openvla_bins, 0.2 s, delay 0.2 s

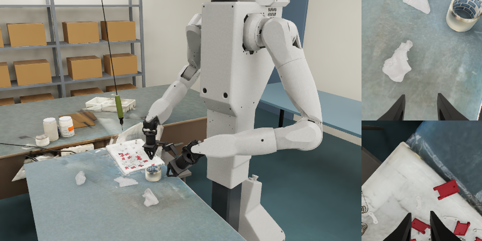R -171 213 1859, 1 93 37, -30 36 -88, 20. L -45 239 1452, -52 56 65, 64 -26 73, 34. Base. Head -55 55. Camera 882, 0 -94 -34

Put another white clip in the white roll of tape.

127 128 128 127 128 128 57 128 128 128 128 128 128 98 128 128 128 128 128
